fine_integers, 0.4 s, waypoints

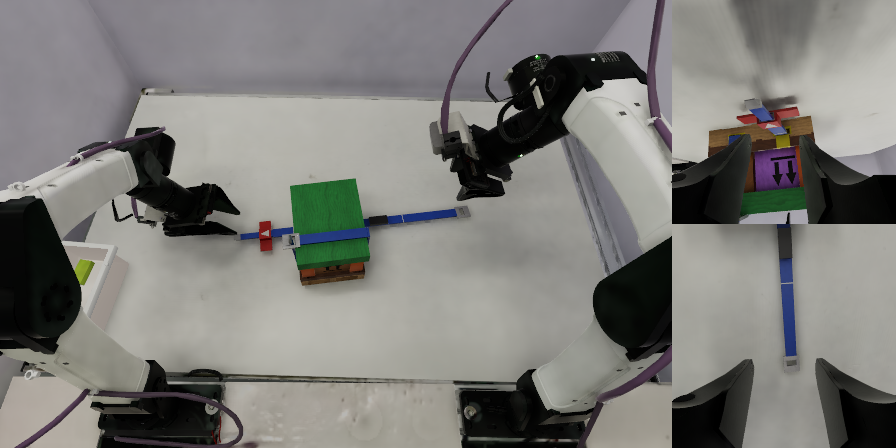R 358 -202 190, 3 56 -83, 99 12 11, 51. L 336 231 67, 8 -34 -94, 100 -3 9, 38. Camera 9 3 706, 45 1 -89, 2 -100 -1
35820,-20199,18960,-17575,-20494,-6555,5069,33626,23104,6685,20380,19549,-2595,3802

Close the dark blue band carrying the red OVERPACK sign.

40031,-28198,10866,-17005,-20757,-6076,5158,31815,22631,5651,20292,20029,-3924,3820
